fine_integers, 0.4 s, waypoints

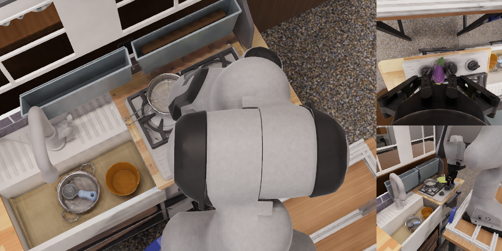R 270 -153 36, 1 12 -99, 11 99 12, 41. Camera -61 124 1433, 26 -13 -96, -46 -89 0
26957,-15298,3576,1770,31294,1918,4072

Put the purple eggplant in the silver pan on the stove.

26808,-15270,3527,1765,31307,1939,3683
